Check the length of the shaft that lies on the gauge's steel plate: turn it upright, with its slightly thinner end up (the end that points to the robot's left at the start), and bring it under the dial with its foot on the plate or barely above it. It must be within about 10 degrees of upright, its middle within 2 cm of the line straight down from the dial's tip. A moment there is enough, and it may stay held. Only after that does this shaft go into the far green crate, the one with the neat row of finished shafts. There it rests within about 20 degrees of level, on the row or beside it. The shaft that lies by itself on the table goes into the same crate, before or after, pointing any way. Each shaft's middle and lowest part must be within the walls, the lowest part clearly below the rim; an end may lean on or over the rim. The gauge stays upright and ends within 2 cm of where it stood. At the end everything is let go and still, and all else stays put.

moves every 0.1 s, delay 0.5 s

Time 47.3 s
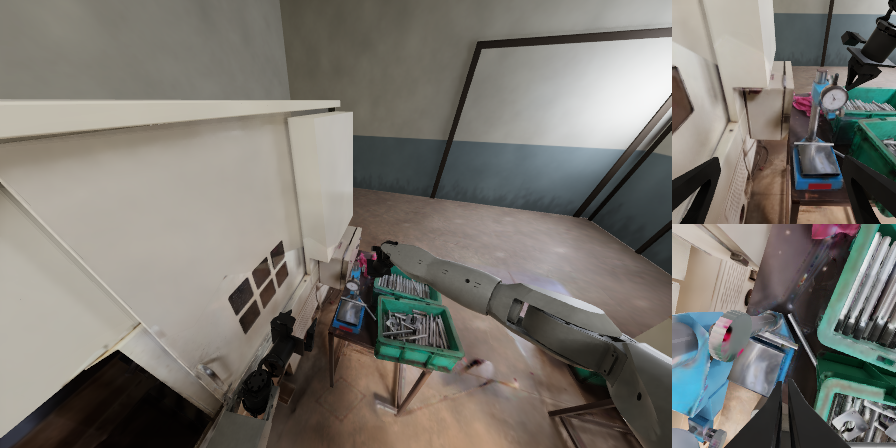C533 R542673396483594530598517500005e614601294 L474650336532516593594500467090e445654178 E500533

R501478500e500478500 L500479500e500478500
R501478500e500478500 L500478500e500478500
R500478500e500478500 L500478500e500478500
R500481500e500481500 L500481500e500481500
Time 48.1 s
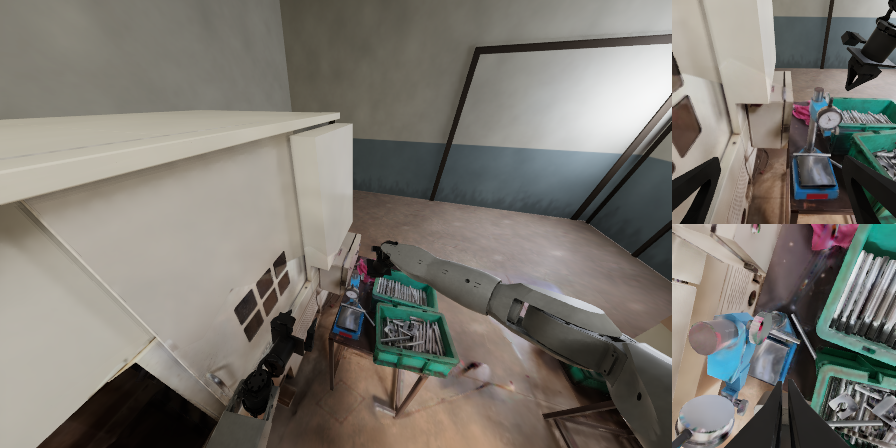C533 R541674398483594530598517500005e613602296 L473650338532516593595500467090e444655180 E500533

Re499499500 Le500498500
hold
hold
hold
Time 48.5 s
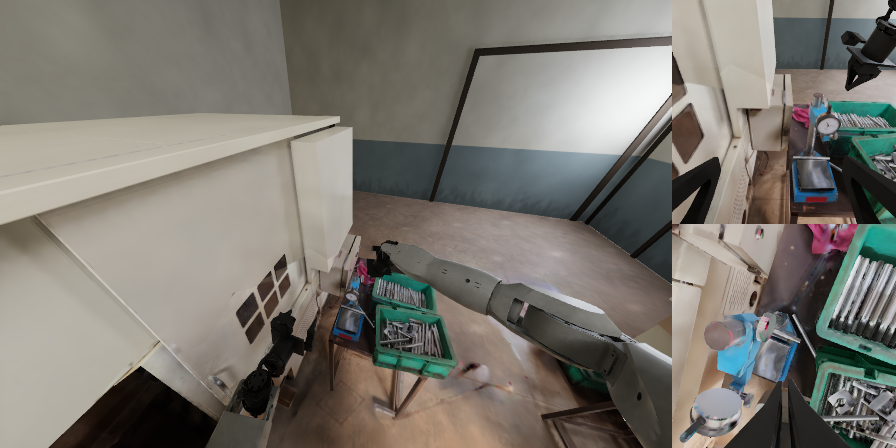C533 R541670399483594530598518500005e613598297 L473647339532516593595500467090e444651181 E500533

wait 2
R506499496500502500500 L504499499500501500500 B503500506
R513499492 L508499497500502500500 B506499512
R517499490500503501500 L510498497500503500500 B509498516
R519501489499504500500 L509498497500503500500 B511497518
R517501488499503500500 L508498497500503500500 B511497519
R516500488499503501500 L509498497500503500500 B511496519
R517500488500503501500 L509498497500503500500 B511496519
R519501488500503500500 L510498496501503500500 B511495519
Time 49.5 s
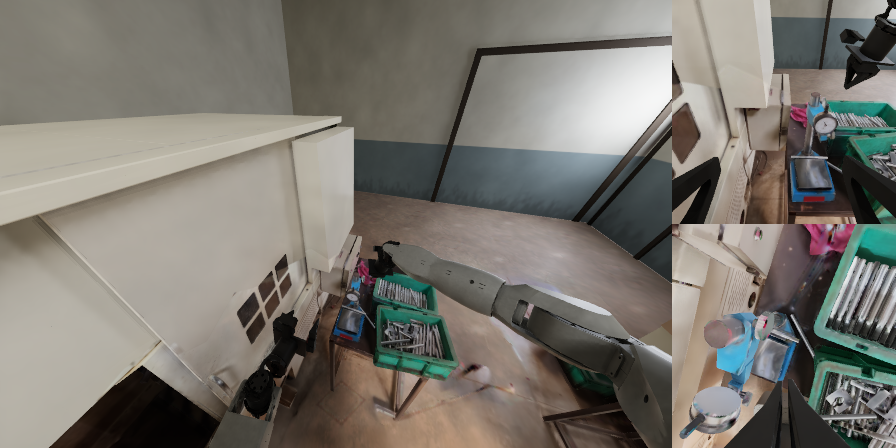C533 R543670398484594531599517499005e615598297 L475647339533516593594500466090e444651181 E500533

R519501488499503500500 L510498496501503500500 B511495519
R518501488499504500500 L509498496500503500500 B511495519
R517499488500504500500 L509498496500503501500 B511495519
R515499487500503501500 L509498496500503501500 B511495519
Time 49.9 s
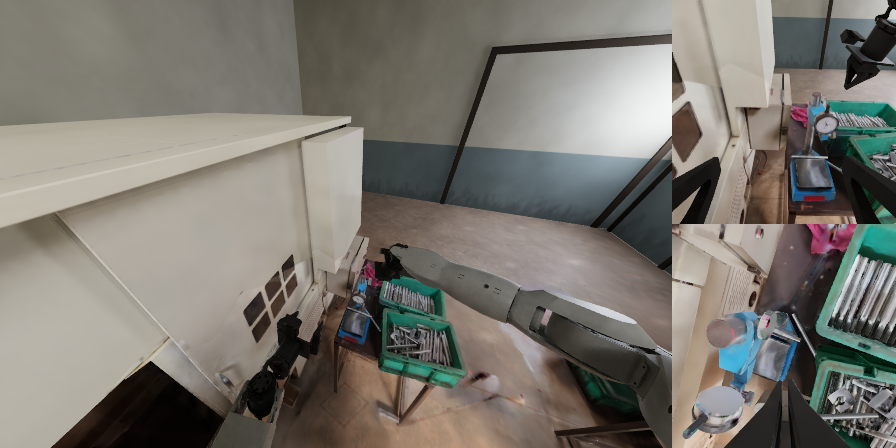C533 R549670393485594531598517494005e620599291 L478648337538516591592499462090e442651180 E500533

R516501486500503501500 L509498496 B511495519
R518501487499503500500 L509498496500503500500 B511495519
R518501486499503500500 L509498496500503500500 B511496519
R516500487500503500500 L508499496500503500500 B511496519
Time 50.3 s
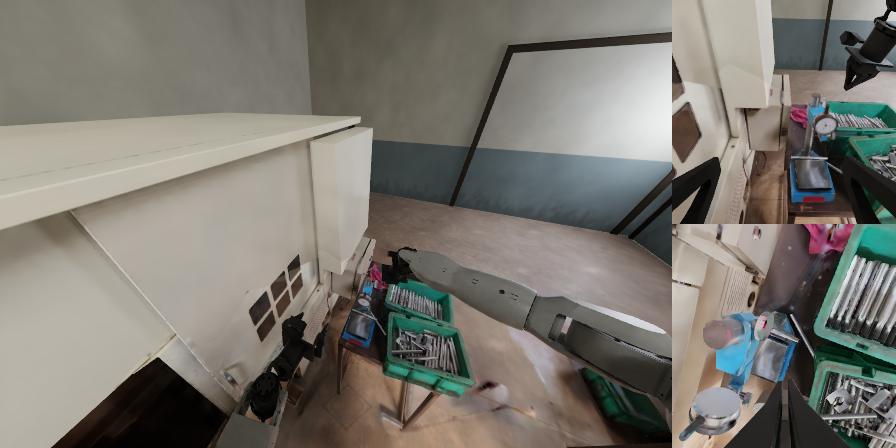C533 R553670389487594532598516491005e625598287 L480647335541516590591500459090e440651179 E500533

R515500487500503501500 L508498496500503500500 B511496519
R516500486499503501500 L509498495500503500500 B511495518
R517500485499504500500 L509498495500503500500 B511495518
R517500486500504500500e513501484 L509499495500503500500 B511495519
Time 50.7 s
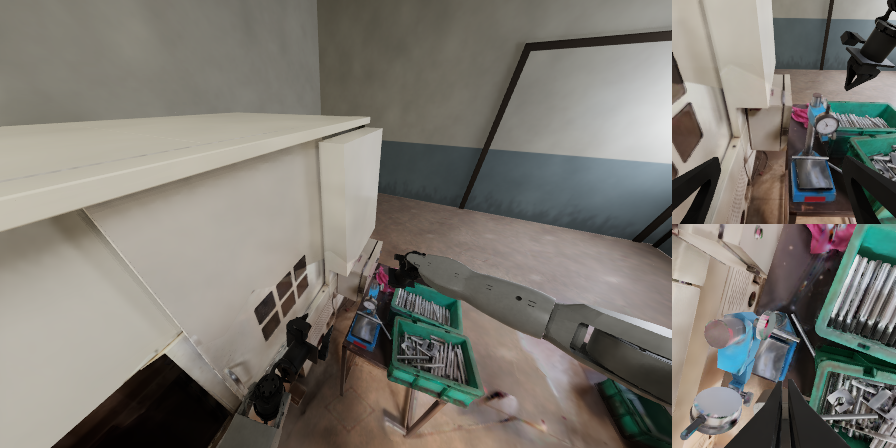C533 R559670384488594532598517487005e630598283 L484647333545516588589500455090e439651179 E500533

R515500486e512501484 L509499495501503501500 B511495519
R515503484499503500500 L509498495501503501500 B511495519
R516503484499503499500 L509498495500503500500 B511495519
R515501485500503500500 L508498495500503500500 B511495519
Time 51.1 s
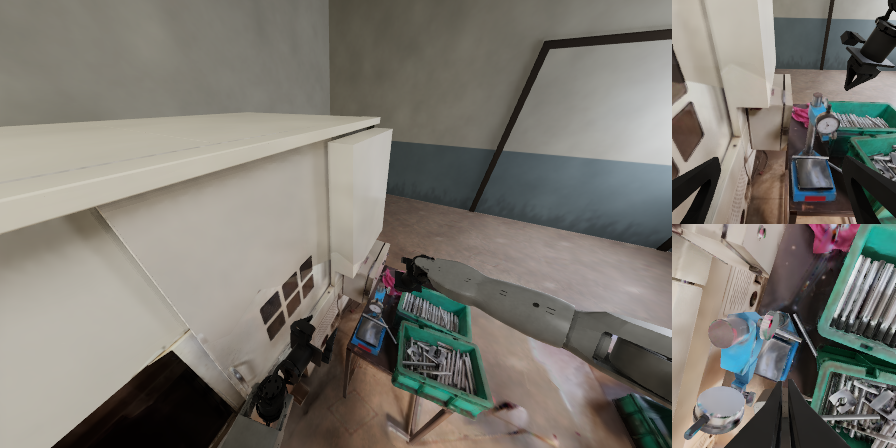C533 R568671380489594533597517484005e639597279 L491648332548516586588499452090e443651179 E500533

R515500484500503501500 L508498495 B511495519
R515501484499503500500 L508499494500503500500 B511495519
R515500485499503500500 L509498494500503500500 B511495519
R514499486500503500500 L508498495500503500500 B511495519
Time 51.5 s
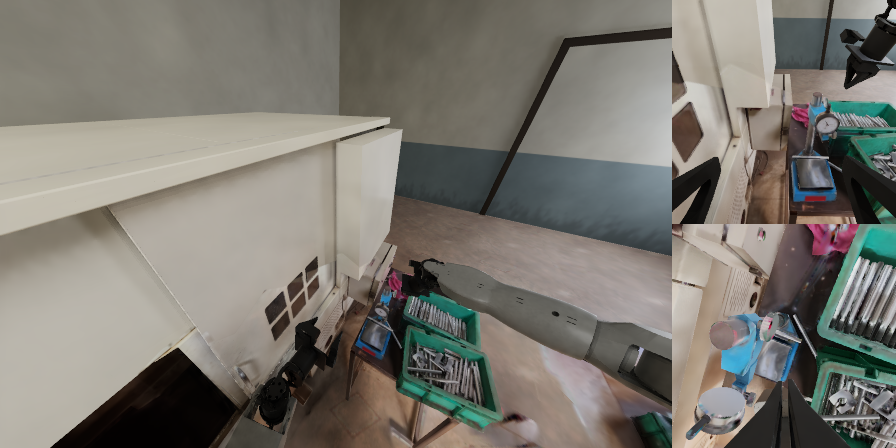C534 R572670374491594533596517479005e642597272 L493647330552516584585500448090e439650179 E500533

R514499485500503501500 L508498495500503500500 B510495519
R515500484499504501500 L508498494500503500500 B510495519
R515501484499504500500 L508498494500503500500 B510495518
R514500484500503500500 L508498494501503500500 B511495518
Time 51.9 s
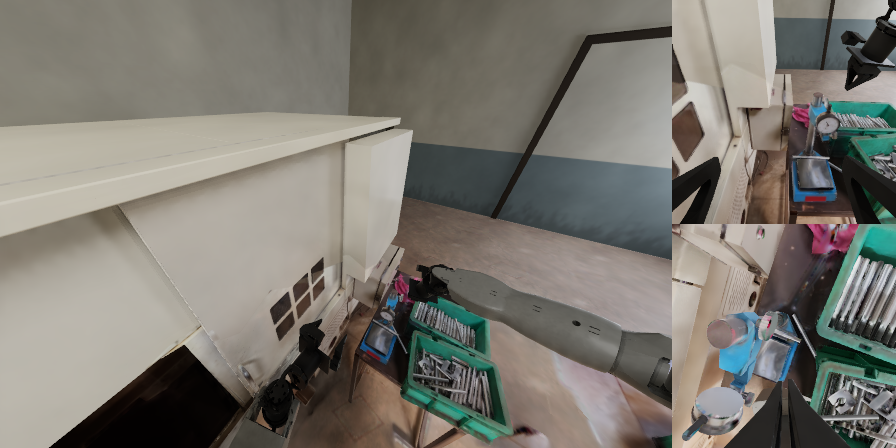C534 R577670369493594534595516475005e647595267 L497647328555516582583500444090e438650179 E500533

R513500484500503500500 L508499494501503501500 B511495519
R514500483499503500500 L508499494500503501500 B511495519
R514500484499503501500 L508499494500503500500 B511495519
R513499484500503501500 L508498494500503500500 B511495519
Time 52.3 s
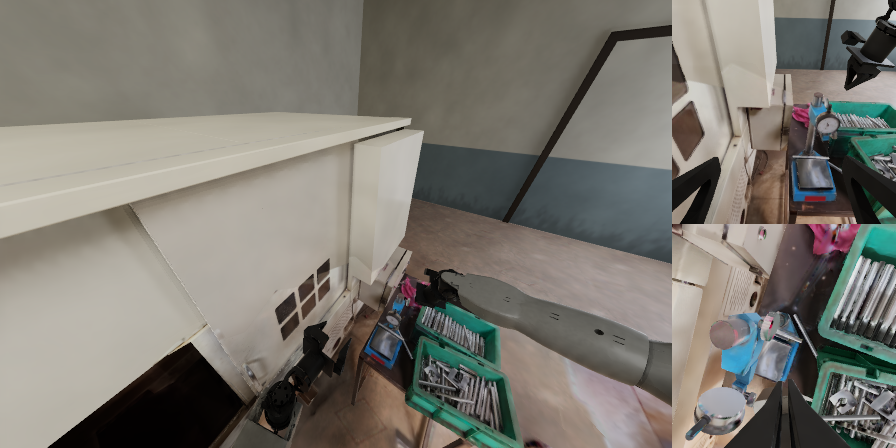C534 R587672361494594534594517471005e656595260 L505649323558516580581499441090e443651175 E500533

R514499484500503500500 L508499494500503500500 B511496519
R513500483499503500500 L508498493500503500500 B511496519
R513500483499503500500 L507498493500503500500 B511496519
R512500483500503500500 L507498493500503501500 B511496519
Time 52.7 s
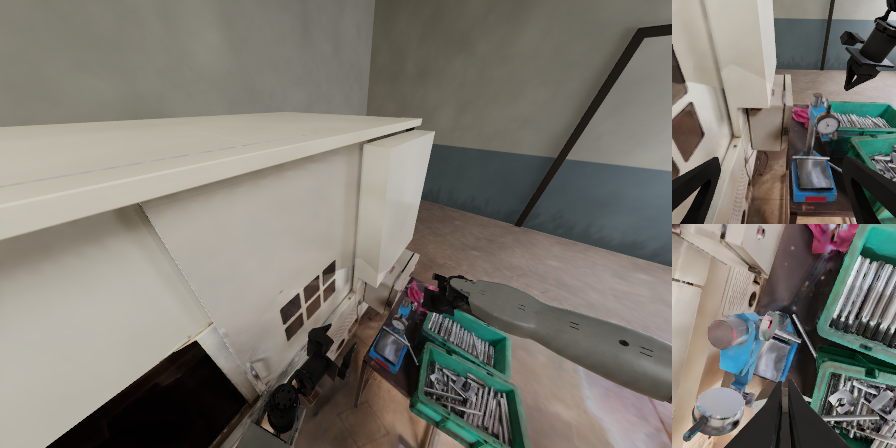C534 R590671360495594534593517468005e657592260 L506648326561516578579500438090e440650180 E500533

R512500482500503500500 L507499494500503501500 B511496519
R513500482500503501500 L508499493500503500500 B511496519
R513500482499504501500 L507499493500503500500 B511496519
R513500482499504500500 L507498493500503500500 B511496519
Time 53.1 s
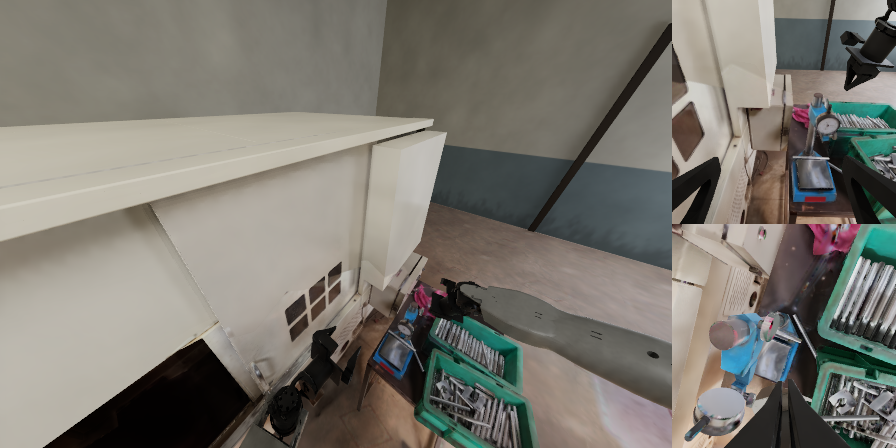C534 R594670355496594534592517464005e661589255 L510648323564516575576499435090e439650180 E500533

R512500483500503500500 L507498493501503500500 B511496519
R511500482500503500500 L507498493501503500500 B511496519
R512501481499503500500 L508499493500503500500 B511497518
R511501481499503500500 L507499493500503501500 B511497518
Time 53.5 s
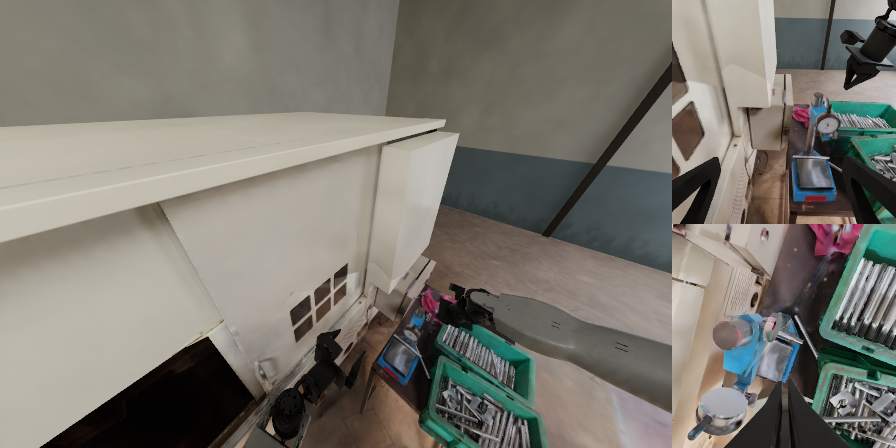C533 R598668348497594535590518461005e665584249 L513646319567516573574499432090e438647178 E500533

R511500482499503500500 L507498493500503501500 B511497519
R510500481499503500500 L507498493500503500500 B511497519
R511500481500503500500 L507499493500503500500 B512497519
R510500481500503501500 L507499492 B512497519
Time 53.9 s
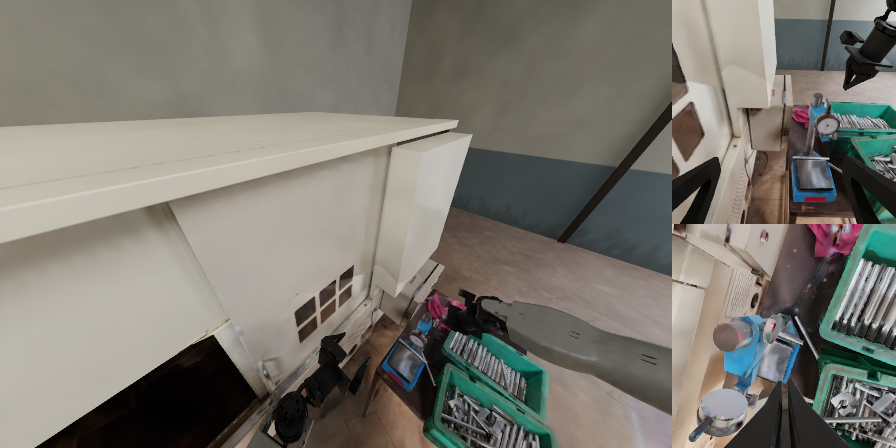C533 R602672338499594535589518457005e666585239 L515650312570516570571499429090e437651174 E500533

R511500480499503500500 L506499492500503500500 B512497519
R511500481499503500500 L506498492500503500500 B511497519
R510500481499503500500 L506498493501503501500 B511497519
R510500480499503500500 L507498492501503500500 B511497519
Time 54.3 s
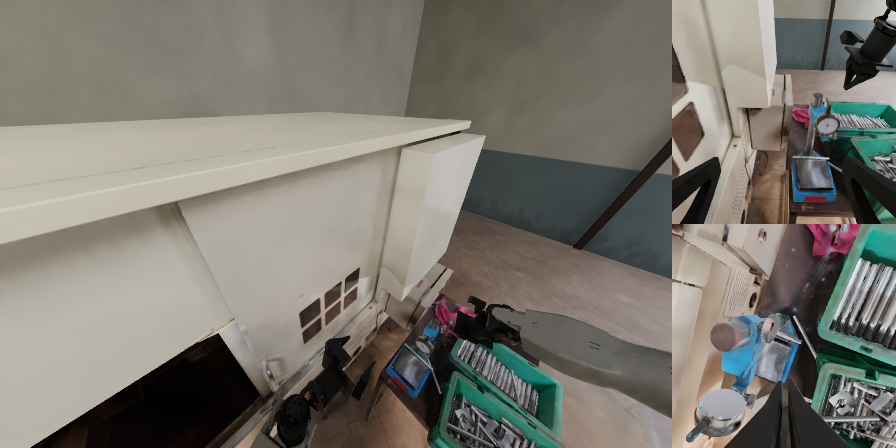C532 R604667336500594535587517454005e668576239 L516644314572516567568499427090e435645178 E500533

R510500480500503500500 L507498492500503500500 B512497519
R509500481500503501500 L506499492500503500500 B512497519
R510500480499503500500 L506499492500503500500 B512497519
R510500480499504500500 L506499492500503500500 B512497518
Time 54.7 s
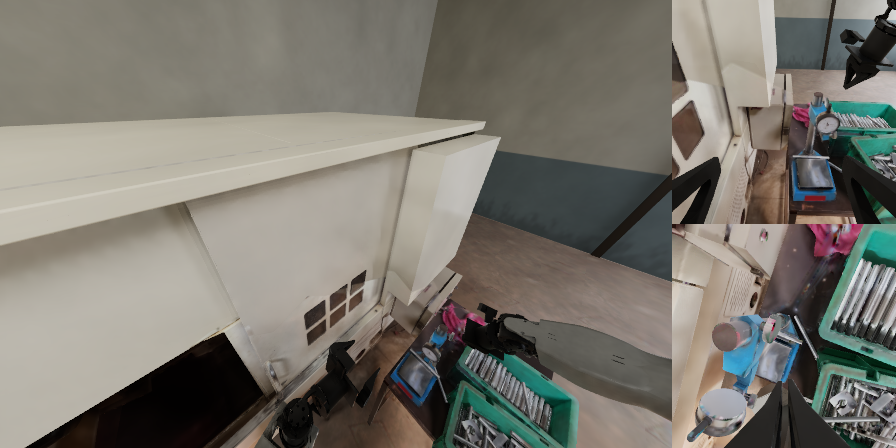C533 R610667328501594535585517451005e673572232 L522645309574516565566500425090e437645174 E500533

R508500480500504500500 L506498492500503500500 B512497519
R508500480500503500500 L506498492500503500500 B512497519
R509500480499503500500 L506498492501503501500 B511497519
R509499481499503500500 L506499491501503501500 B511497519
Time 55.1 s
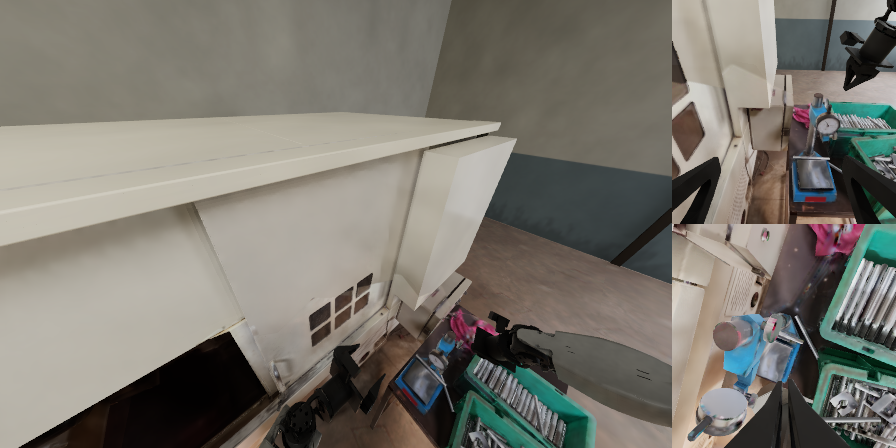C534 R612672321503594535583517447005e672572227 L523649306577516561562500422090e434650175 E500533

R508499481499503501500 L505499491500503500500 B511497519
R507499480499503501500 L505499491500503500500 B512497519
R508499480500503500500 L505498491500503500500 B512497519
R508499480500503500500 L506498491500503500500 B512497519
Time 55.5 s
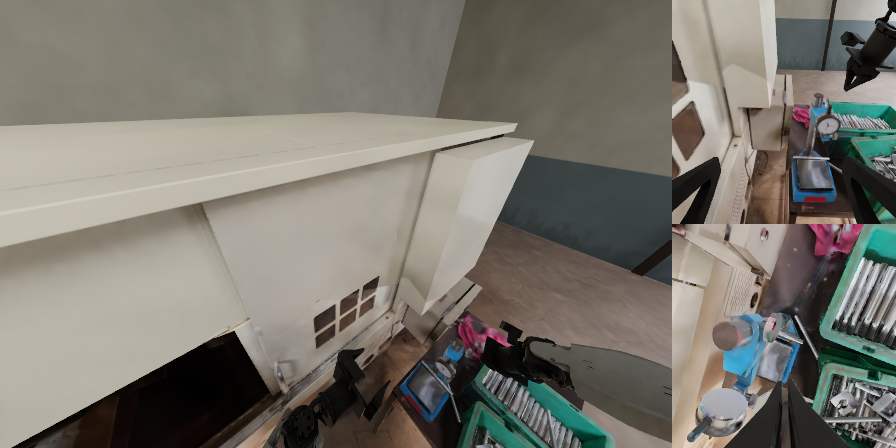C533 R618675313505594535580517442005e674571220 L528652304581516557557500418090e432652177 E500533

R508500479499503500500 L505498492500503500500 B512497519
R508499480499503500500 L505499491500503500500 B512497519
R507499480500503500500 L505499491501503500500 B511497518
R507499480500503500500 L506499491501503500500 B511496518
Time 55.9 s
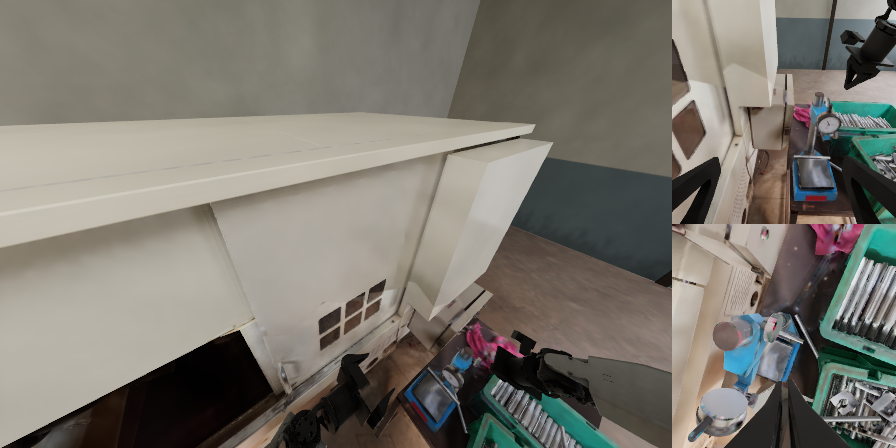C533 R620672308505594535578518440005e676563219 L530649301582516555555500417090e433649176 E500533

R507500479499503500500 L505499491500503500500 B511496519
R507499480499503500500 L505498491500503500500 B512496519
R506498481500503500500 L505498491500503501500 B512497519
R506498480500504500500 L505498491500503501500 B512497519
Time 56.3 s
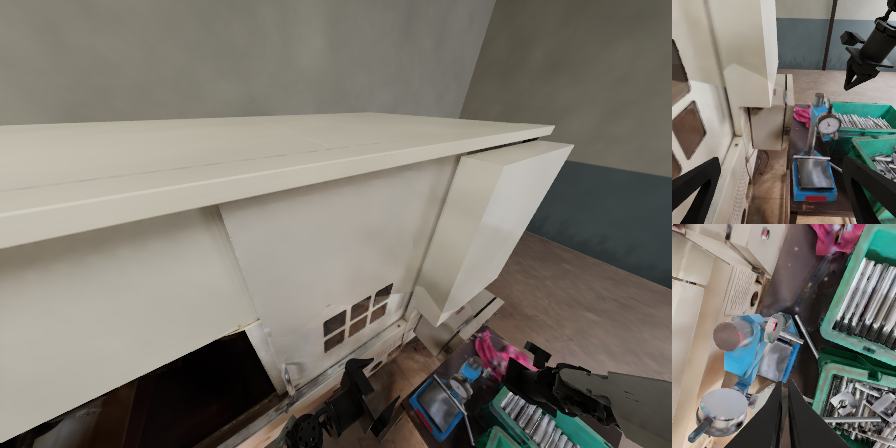C533 R624670304506594534576518438005e678557217 L534647300584516552553499415090e434646178 E500533

R506499479499504500500 L504498491500503500500 B512497519
R506499479499503500500 L504499491500503500500 B512497519
R503499487 L503500494 B509498513
R502499494 L501499498 B506498507
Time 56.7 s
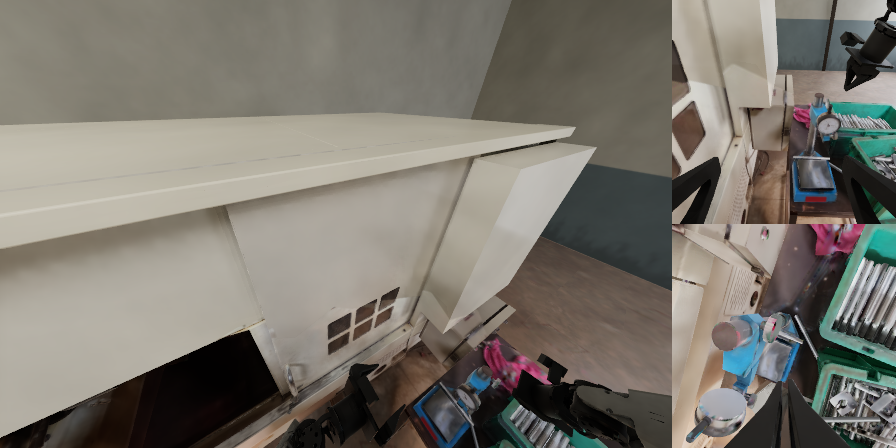C533 R623667292508594534574518435005e675549209 L533644291586516548549500413090e430643172 E500533

hold
hold
hold
hold
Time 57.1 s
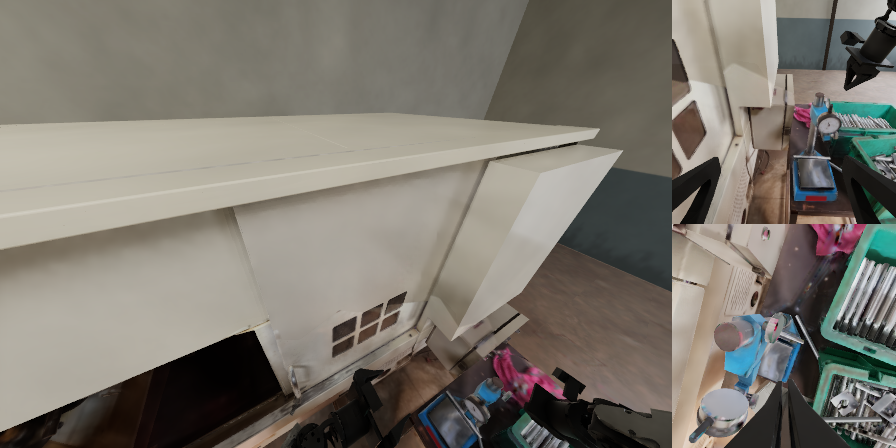C533 R625664287509594533571517432005e674543206 L534641291588516545545499411090e428639175 E500533

hold
E113606
E113606
E148560
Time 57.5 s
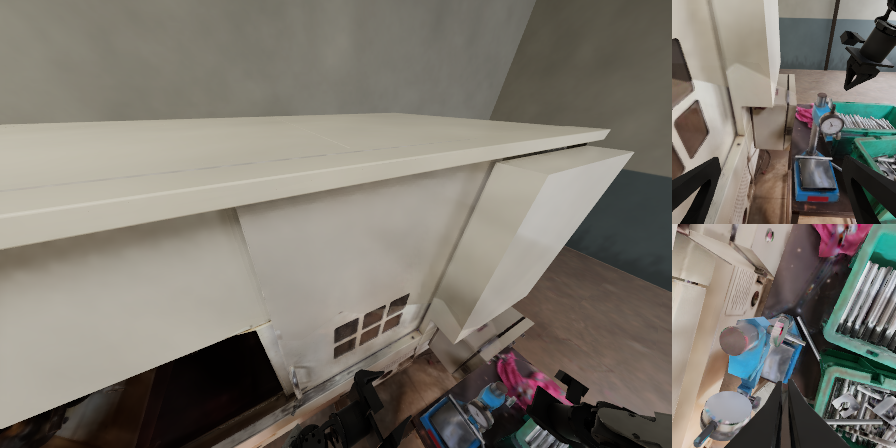C533 R626669287510594533570517431005e674547206 L535646292589516543544499410090e427644177 E497536

E222510
E293500
E365500
E437500
E487500
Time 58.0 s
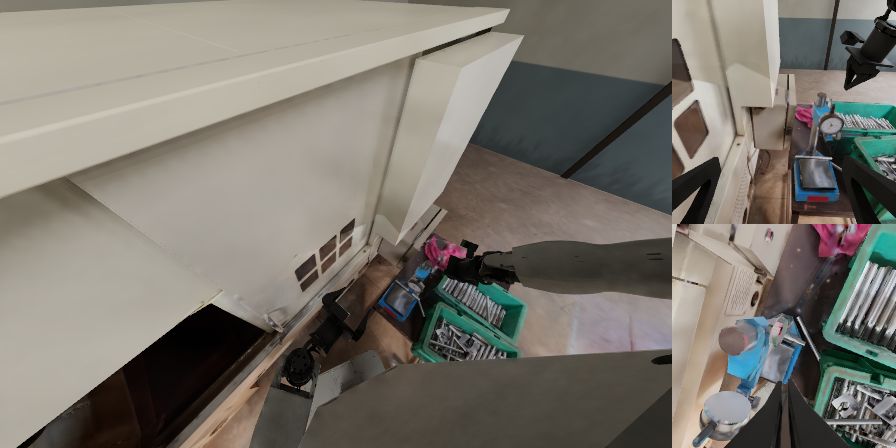C552 R600665322497594534590517461005e674543264 L514642293567516573574499432090e455640147 E465553

hold
hold
R500506509497497499500
R501513519494494497500
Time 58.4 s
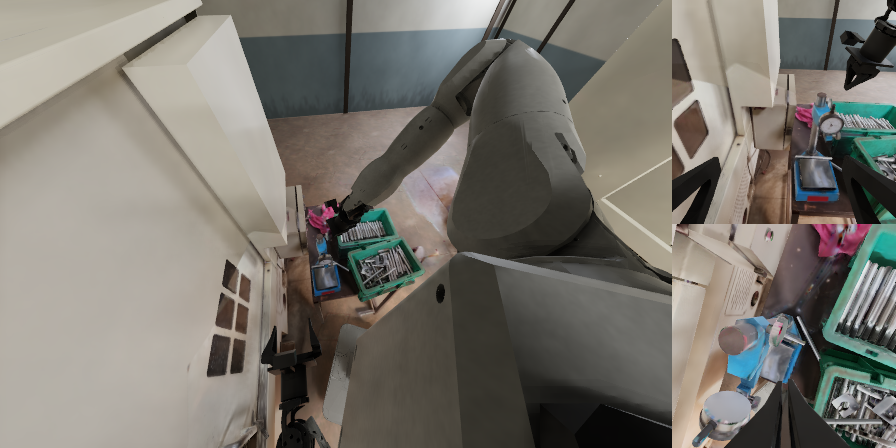C555 R499664361471594518585517549005e590542386 L471642275482516597598499519090e552640140 E424555

R503519531493493495500
R503521535493493495500
R502520531494493496500
R498522527494493496500
R494526523492492495500
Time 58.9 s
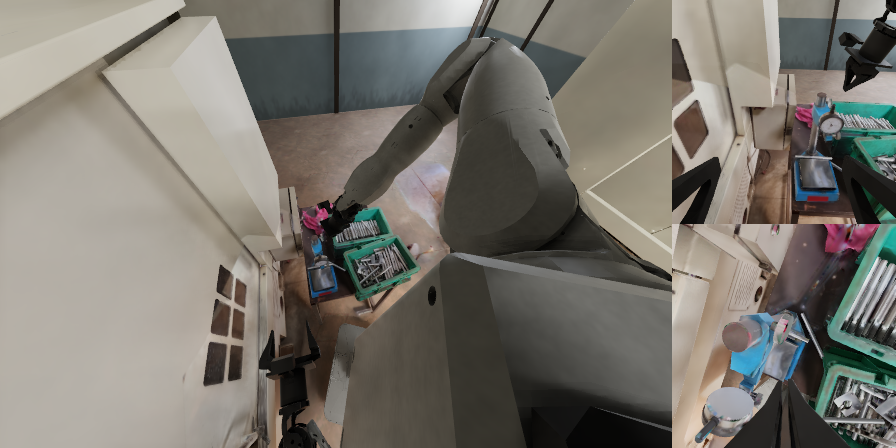C555 R494667361470595510580519556005e583542389 L469642273477516596597499523090e557640142 E423555

R493524520493492496500
R490526516494494497506
R487530512494494496506
R487528509495495496500
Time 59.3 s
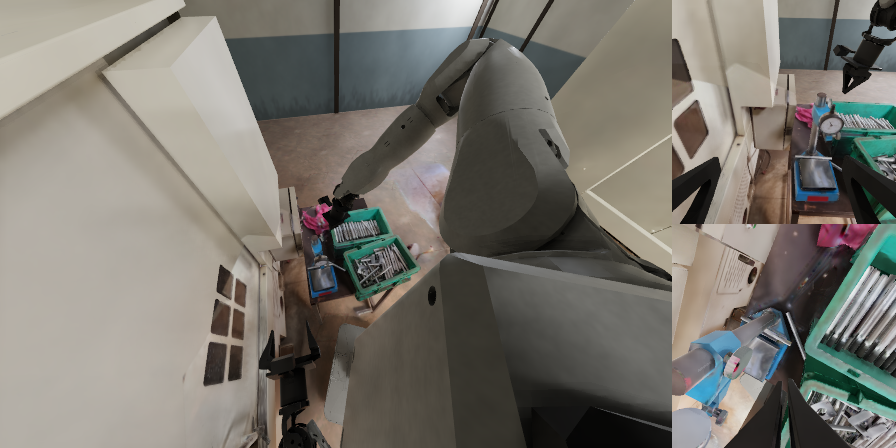C555 R496675374477597497576520562005e581544389 L469642273477516596597499523090e557640142 E423555

R483529503496496497500
R482530501495496497500
R481531503496496497500
R481532499496497496500
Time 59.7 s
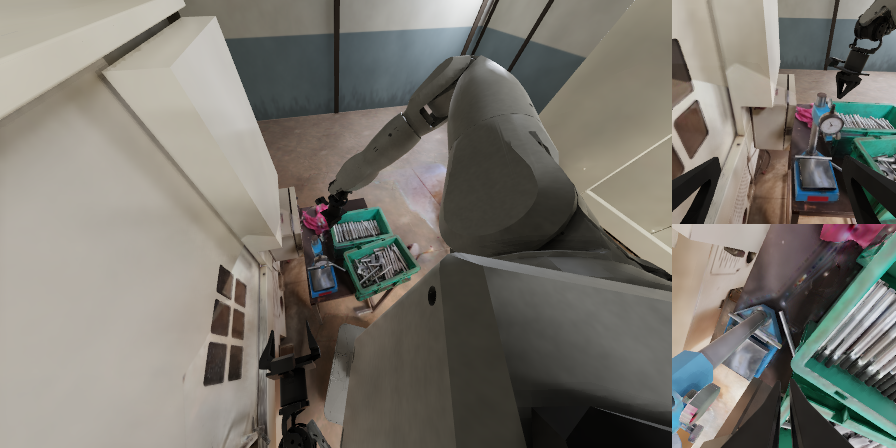C555 R494686382483598486571522567010e576553390 L469642273477516596597499523090e557640142 E423555

R482533497496498496500
R483531496497498497500
R485528494498499497500
R491517495
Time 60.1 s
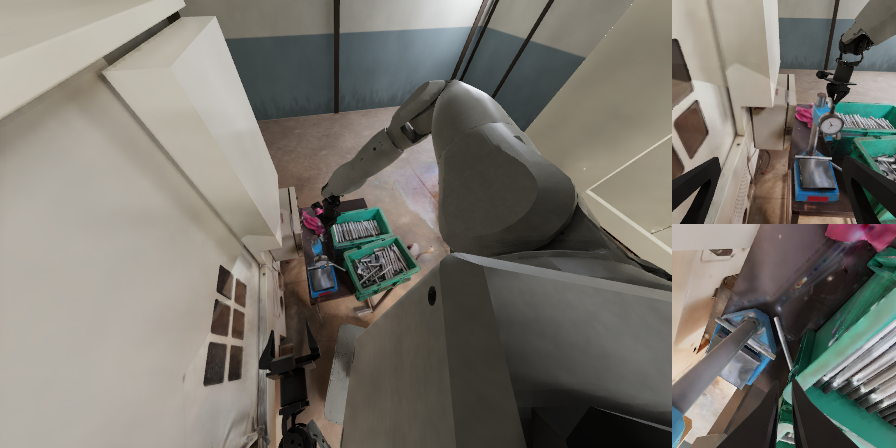C555 R489698384489597479569523569010e567565390 L469642273477516596597499523090e557640142 E423555

R492515495499500498500
R493514497499500498500
R494515498500500498500
R494512494
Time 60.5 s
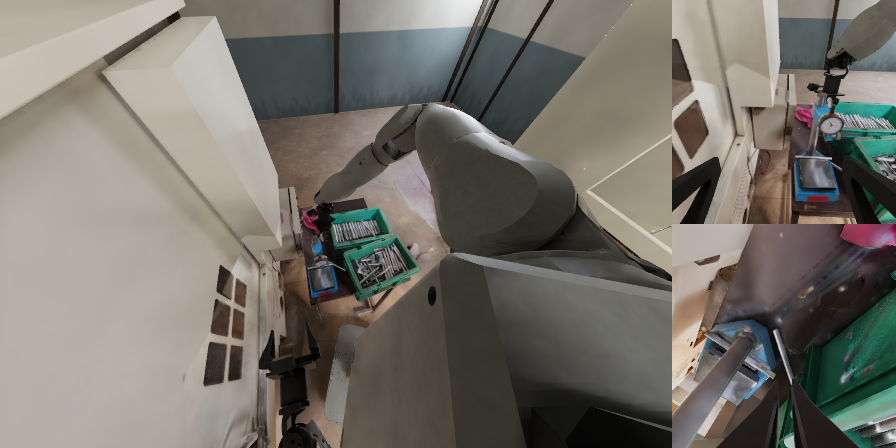C555 R484710384495597475569522569010e559576389 L469642273477516596597499523090e557640142 E423555

R495510495499499498505
R496508497499500498505
R496507498
R496507497
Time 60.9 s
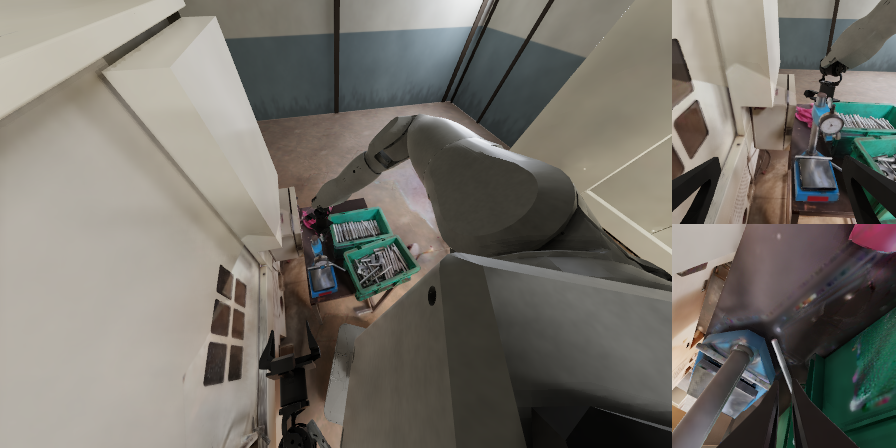C555 R482716384497597474570520568010e554582387 L469642273477516596597499523090e557640142 E423555

R496507497
R496507497500500499500
R497505497e499509495
R498502498e501507496
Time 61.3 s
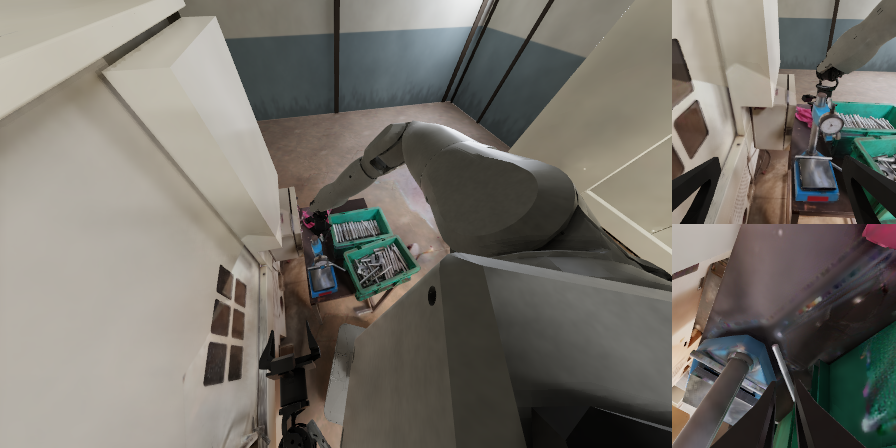C555 R481720382499596473570520568014e552586386 L469642273477516596597499523090e557640142 E423555

R503502497
R505502499
R502501500
hold
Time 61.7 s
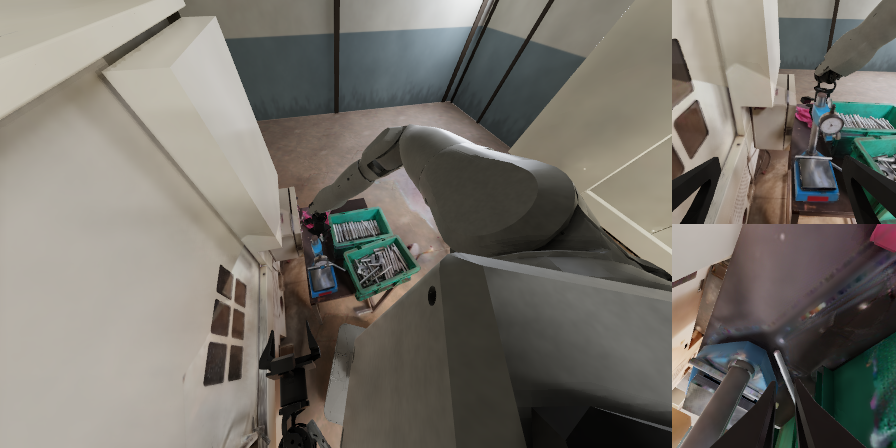C555 R479722382499596474571519568014e550588385 L469642273477516596597499523090e557640142 E423555

hold
hold
hold
hold
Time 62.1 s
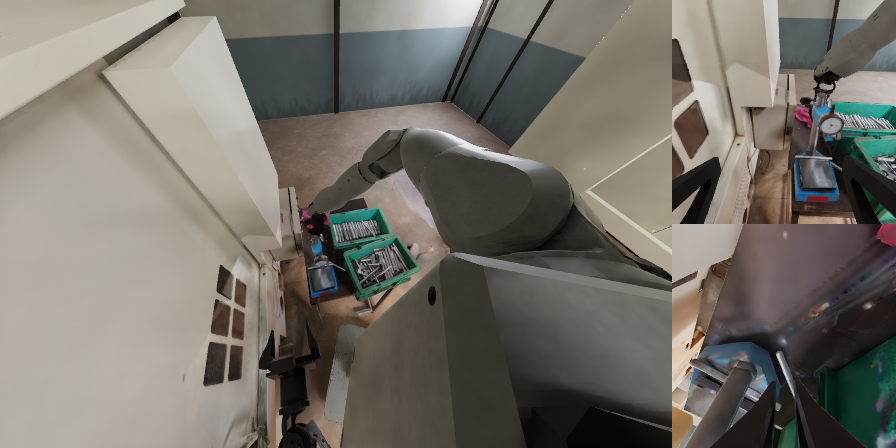C555 R480723381499596473571520568014e551590384 L469642273477516596597499523090e557640142 E423555

hold
hold
R499504498500502498500
R497510496501505496500
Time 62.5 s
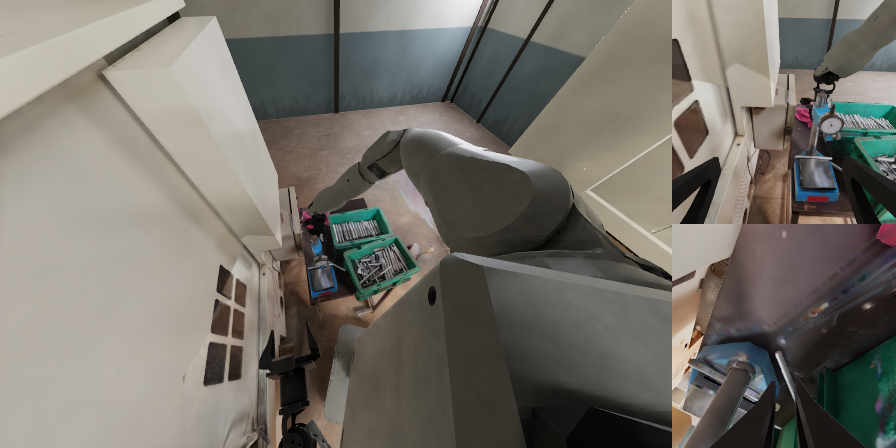C555 R480723381499596473571519568014e551590384 L469642273477516596597499523090e557640142 E423555

R495513493501507495500
R493514491501507495500
R494514491500505496500
R495513492499503497500e497519488
R499513490497499499500e501519488
R507517486495496500500
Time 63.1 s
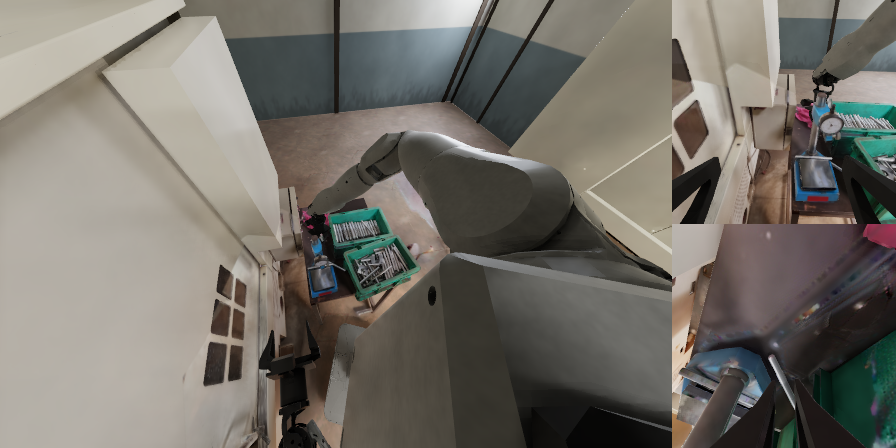C555 R480726381504597475575514564014e549593382 L469642273477516596597499523090e557640142 E423555

R517520484495493499500
R511516486495493501500
R505510490496492501500
R504506494498492500500
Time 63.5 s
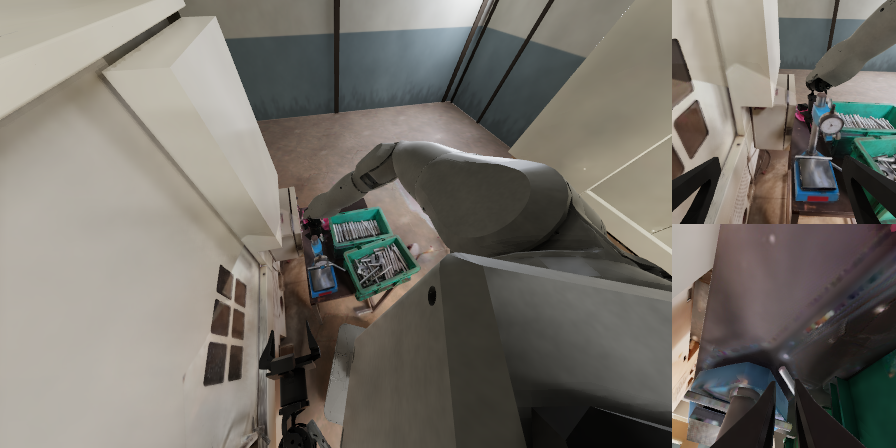C555 R474730379504596474578513561014e545599379 L469642273477516596597499523090e557640142 E423555

R503504494500492500500
R502503495500491501500
R503502494499491501500
R503501493499491500500
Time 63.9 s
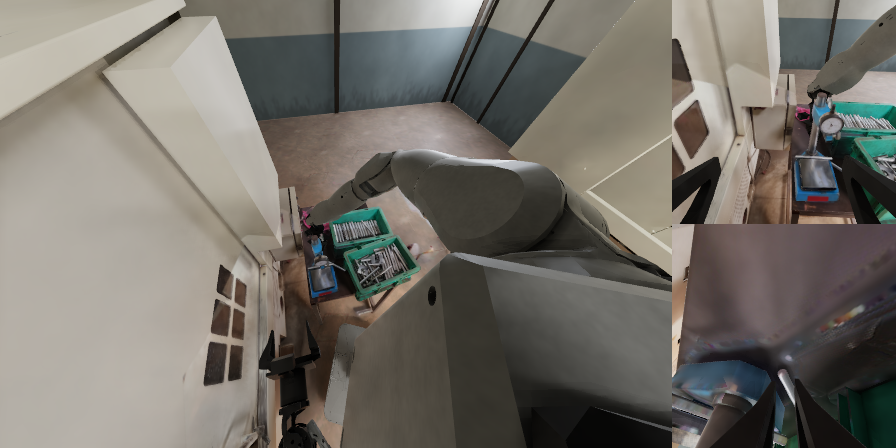C555 R481738374508594468571517569014e545604376 L469642273477516596597499523090e557640142 E423555

R502500492498492500500
R502500492497492501500
R500499494498496501500e491493503
R501498496499497500500e490491504
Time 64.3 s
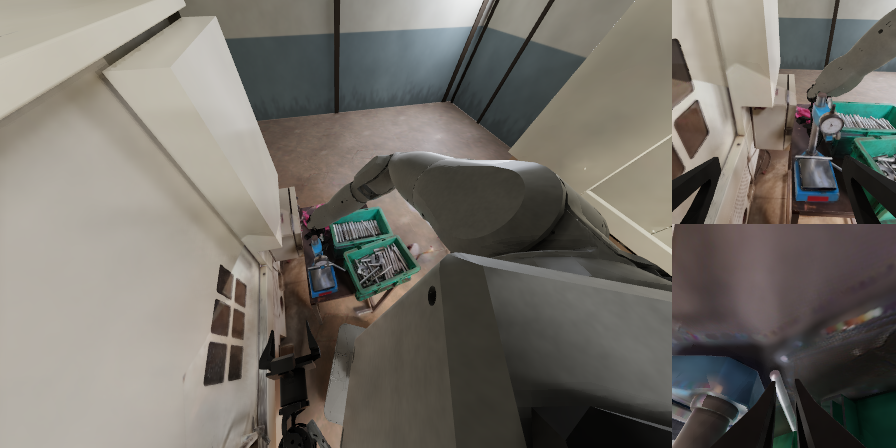C555 R483740372512594469563517576014e544605375 L469642273477516596597499523090e557640142 E423555

R495495497498497501500
R491494497498498502500
R498496497499498500500
R503497494498498499500e494494502
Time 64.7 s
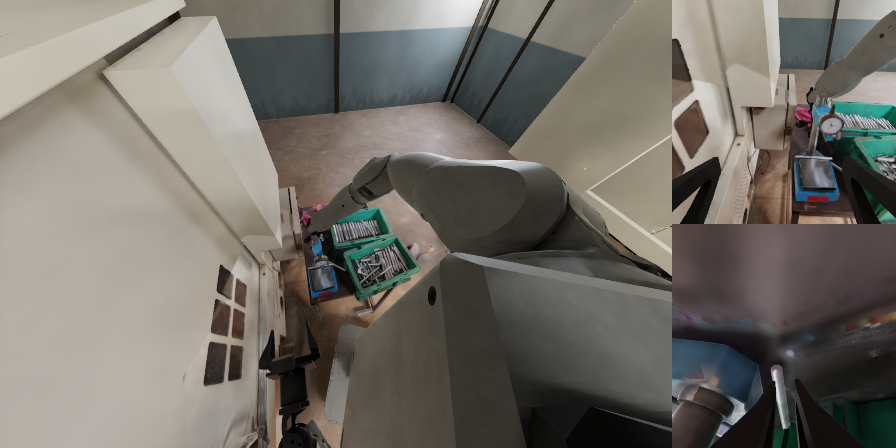C555 R487742369517593468553518583014e542605375 L469642273477516596597499523090e557640142 E423555

R504498494498498499500e494494502
R496496497
R491495499
R494496498
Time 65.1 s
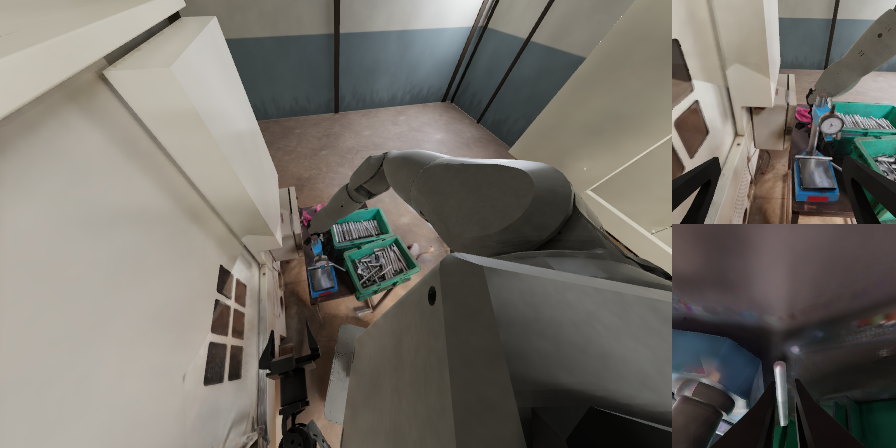C555 R486741368517593468550520584014e540604376 L469642273477516596597499523090e557640142 E423555

R497498497
R497498497
R497497497
R497498498
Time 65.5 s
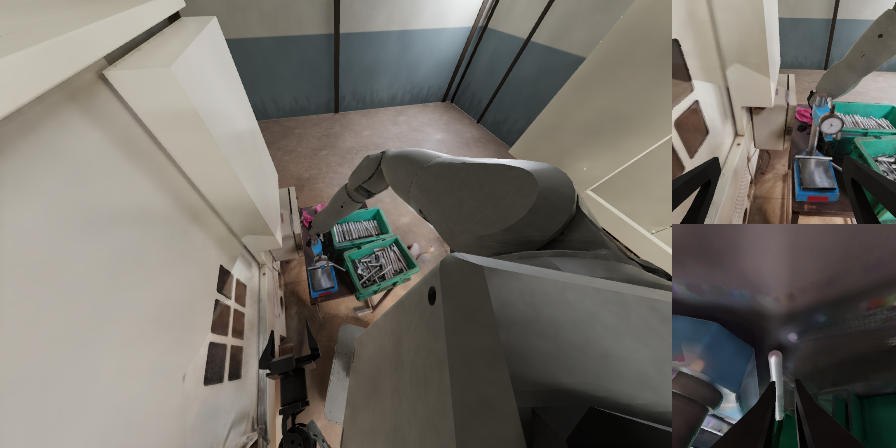C555 R489741367520592467548520585014e539603376 L469642273477516596597499523090e557640142 E423555

R498498498
R498498498
R498498498
R498498498
R498498498
R498498499
R499498499
R499498499
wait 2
R498499498499501500500
R496499496498502501500
R495501495498502501500
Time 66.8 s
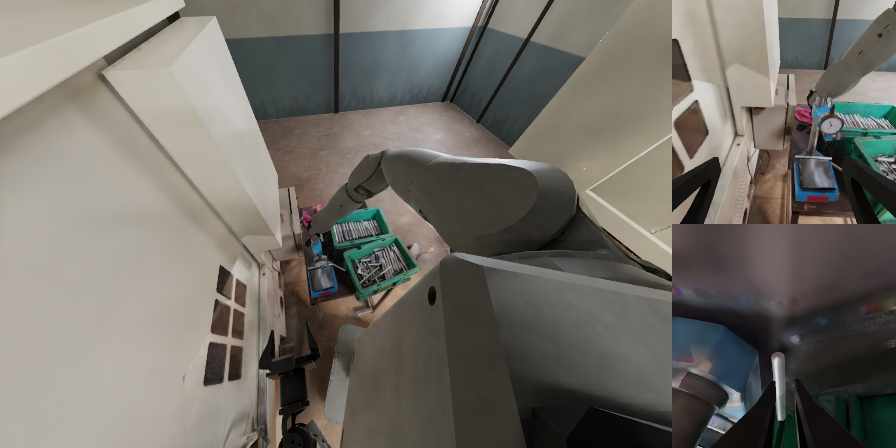C555 R488741367519592467549520585014e539603376 L469642273477516596597499523090e557640142 E423555

R496503496499502501500
R498503496
R499503496
R499503497
R499503497
R500502496
R500502496
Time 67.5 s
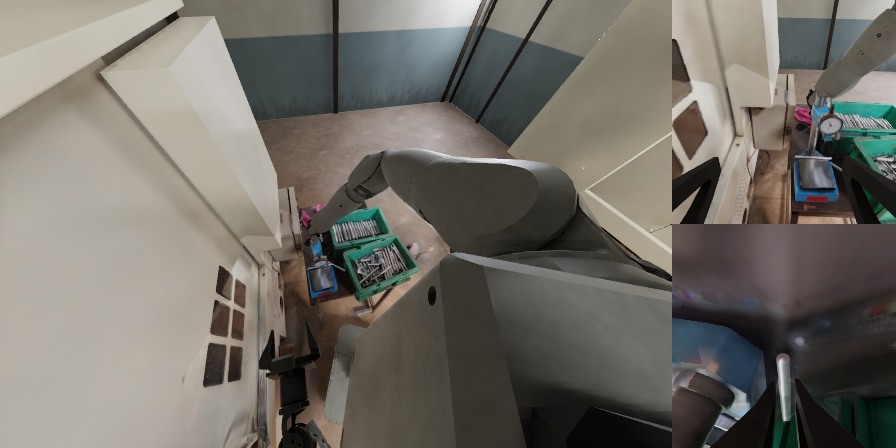C555 R487741367518592464551523583014e539603376 L469642273477516596597499523090e557640142 E423555

R499502497
R499501497
R499501497
R500500497
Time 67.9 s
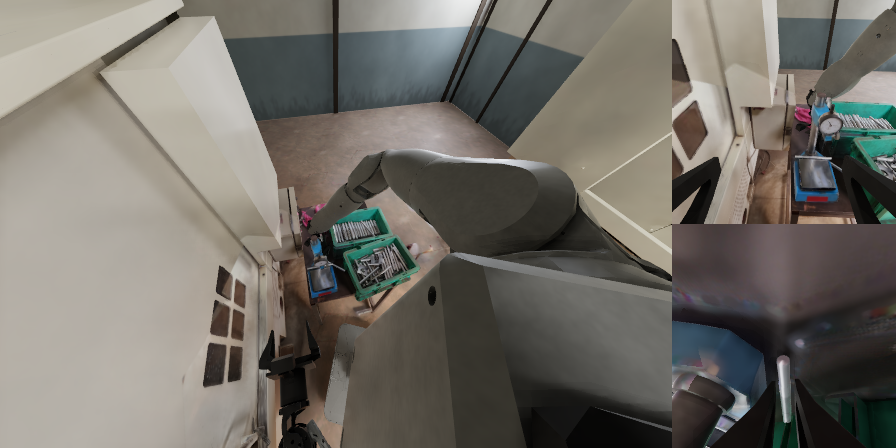C555 R486741367517592465551522583014e539603376 L469642273477516596597499523090e557640142 E423555

R500500497
R500500497
R500500497
R500500497
R500500497
R500500497
R499500497498499500505
R497500497498499500505
R498502498
R500504498
R500505498
R501505497
R501505497
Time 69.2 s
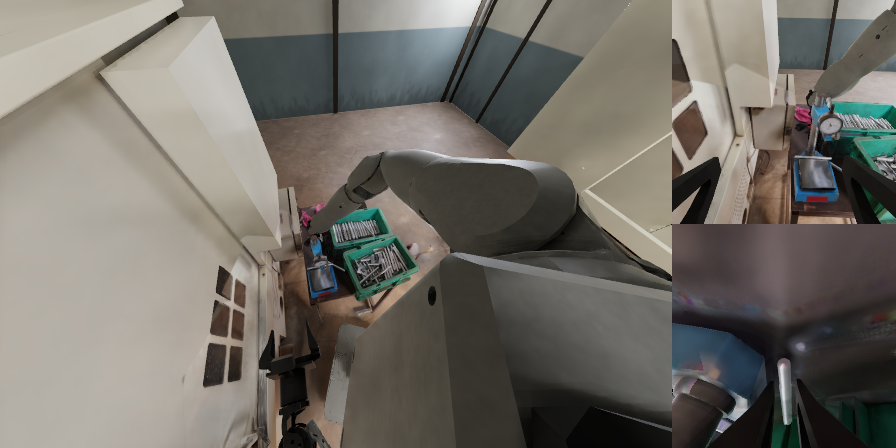C555 R486741367517592464551524583018e538604375 L469642273477516596597499523090e557640142 E423555

R501505497
R501503497
R502501497
R502500497
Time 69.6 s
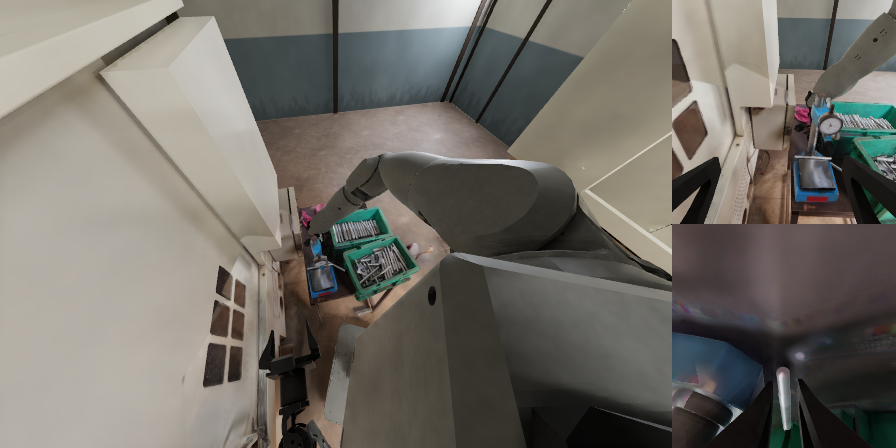C555 R485743367517592464551523583018e537605374 L469642273477516596597499523090e557640142 E423555

R502500497
R502500497
R503500497
R502500497
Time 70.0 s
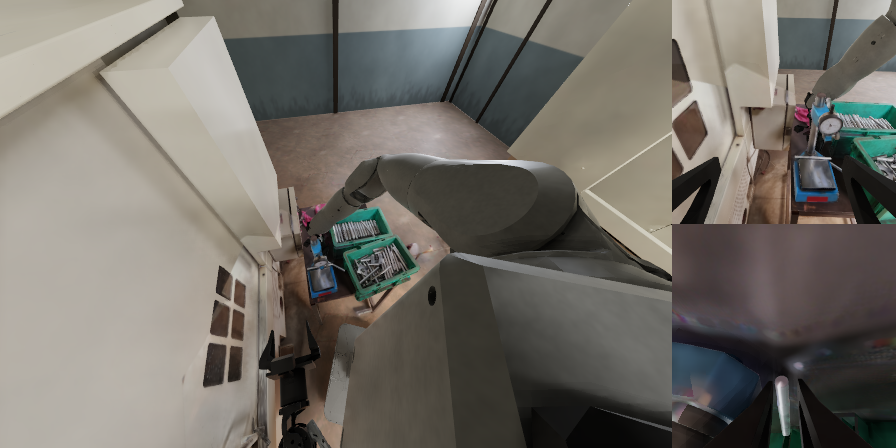C555 R485744367517592464551523583018e536606373 L469642273477516596597499523090e557640142 E423555

R502500497
R502500497
R502500497
R502500497
R502500497
R501500497
R502500496
R504500494
R504500494499499500496
R505500492
R505500493
R505499493
R505499492
